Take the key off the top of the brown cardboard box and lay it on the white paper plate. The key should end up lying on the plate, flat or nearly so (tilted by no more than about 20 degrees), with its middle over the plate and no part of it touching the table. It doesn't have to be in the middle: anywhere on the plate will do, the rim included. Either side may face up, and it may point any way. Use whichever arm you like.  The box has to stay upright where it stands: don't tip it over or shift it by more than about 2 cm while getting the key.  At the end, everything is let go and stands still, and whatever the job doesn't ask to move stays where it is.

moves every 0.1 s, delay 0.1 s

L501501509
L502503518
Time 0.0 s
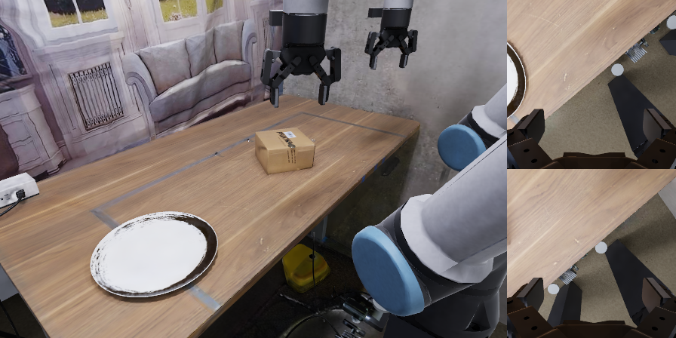C528 R601550498502600499599498514085 L521549403500600502599500515085

L503506535500499500491
L505509549500498500491
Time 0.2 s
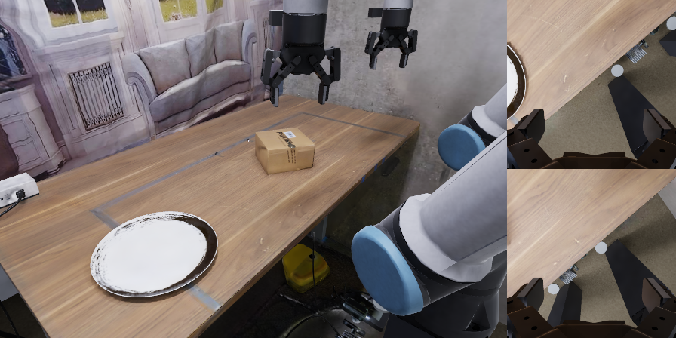C528 R601550498502600499599498514085 L522549406500600502599500515085

L506515567499498500482
L508521581499497500482
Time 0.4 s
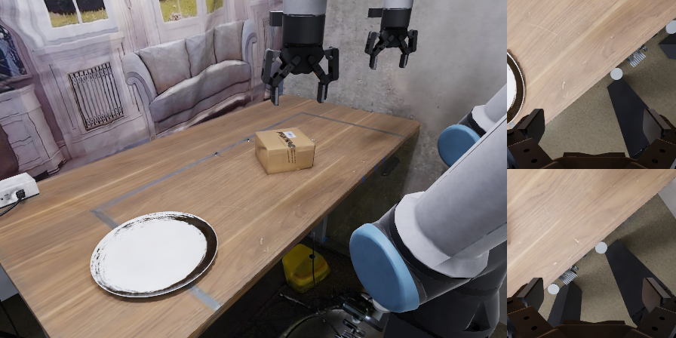C528 R601550498502600499599498514085 L522550412500600502599500516077

L509527590499497500481
L510532595499497500482
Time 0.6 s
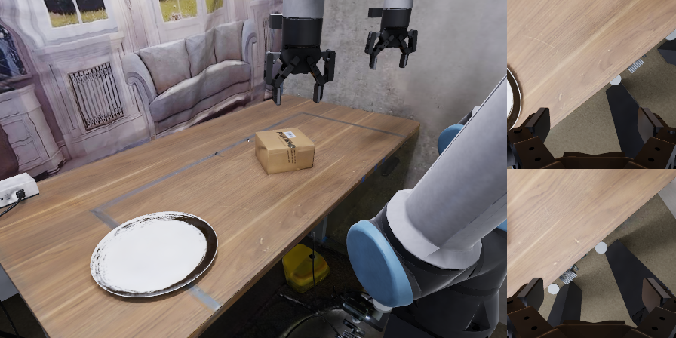C528 R601550498502600499599498514085 L523553422500600502599500517068

L510538597499497500481
L510543597499497500482
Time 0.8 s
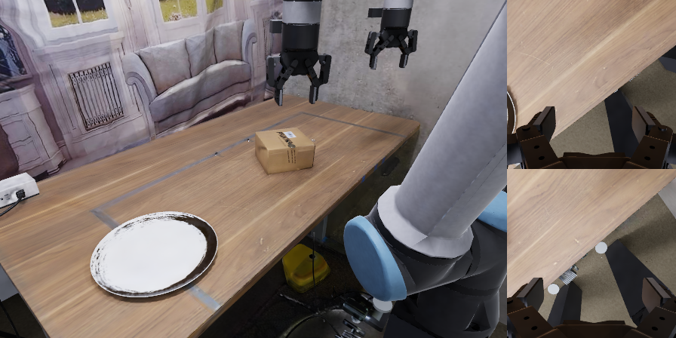C528 R601550498502600499599498514085 L524556434500600501598500518058

L510548595499497500481
L510553593500497500482
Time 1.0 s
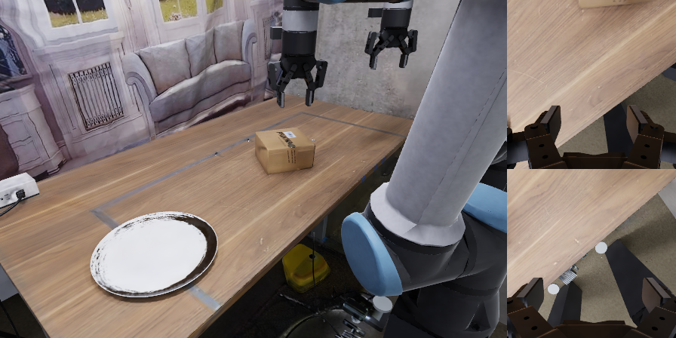C528 R601550498502600499599498514085 L525561445500600501598500519049

L510559589500497500489
L510564585500497500490
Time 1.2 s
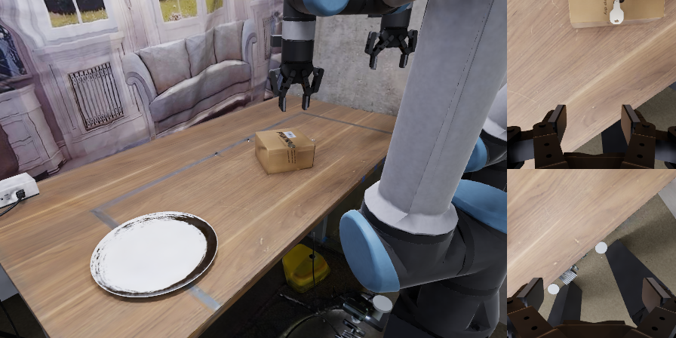C528 R601550498502600499599498514085 L527568457500600501598500521040

L509566575
L507567565499498500500
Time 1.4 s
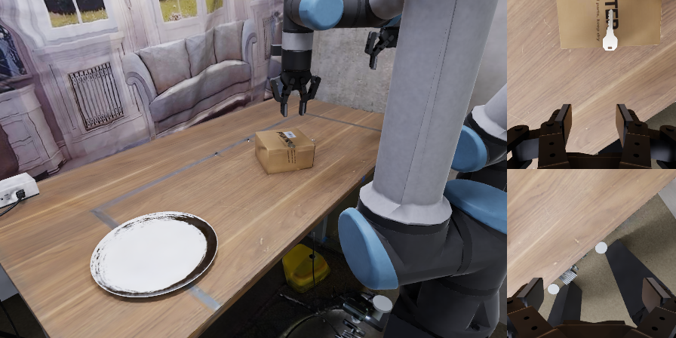C528 R601550498502600499599498514085 L528575467500600501598500522038

L506562550
L504557537499498500500
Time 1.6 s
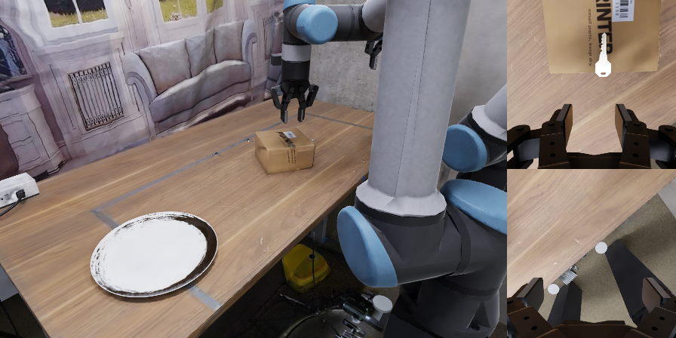C528 R601550498502600499599498514085 L529583474500600501597500523038

L503547524
L502538515
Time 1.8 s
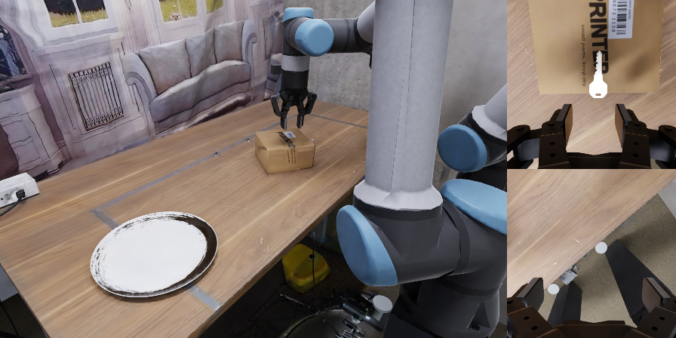C528 R601550498502600499599498514085 L529589478500600501597500523038

L502526508
L502518503
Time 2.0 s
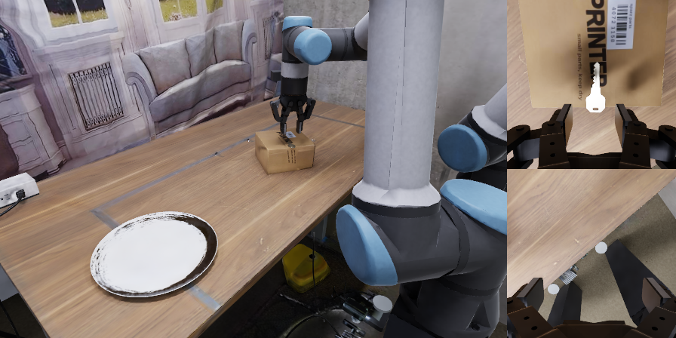C528 R601550498502600499599498514085 L529593480500600501597500524038

L501511501
L501508499
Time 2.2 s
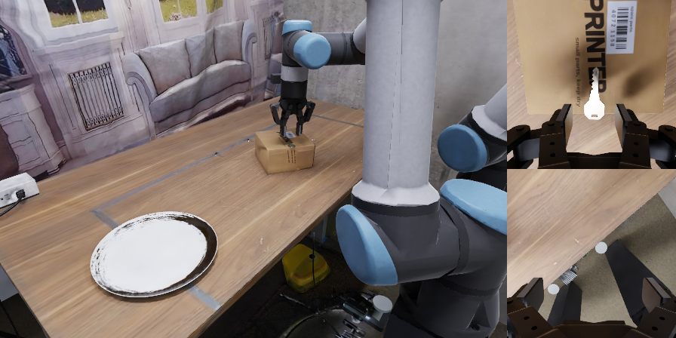C528 R601550498502600499599498514085 L529594481500600501597500524038

L501506498
L501505498
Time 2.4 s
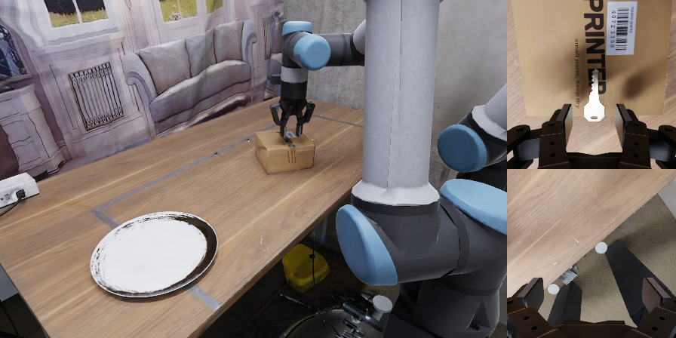C528 R601550498502600499599498514085 L529595481500600501597500524038

L501504498
L501504498
L501504498
L501504498
L501504498
L501504498
L501503498
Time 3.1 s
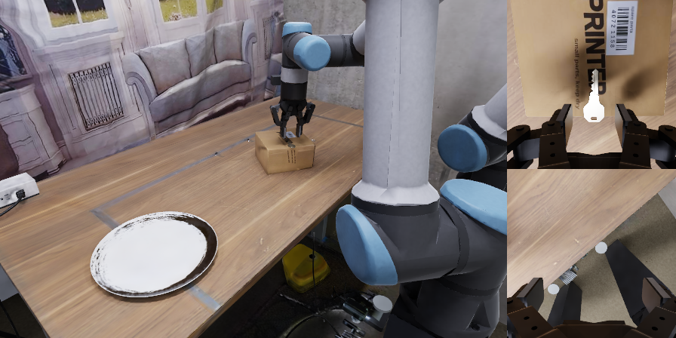C528 R601550498502600499599498514085 L529595481500600501597500524038

L501502498
hold
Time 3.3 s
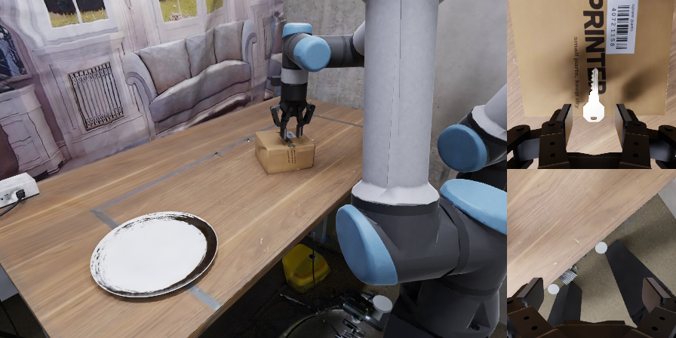C528 R601550498502600499599498514085 L529596481500600501597500524038

hold
hold
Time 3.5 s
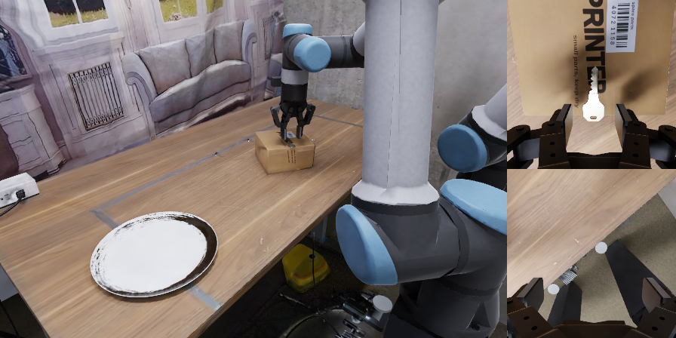C528 R601550498502600499599498514085 L530596480500600500597500524038

hold
hold
L499498501
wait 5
L500500501
L500501500
L500502499
L500503499
L500504498
L500505498
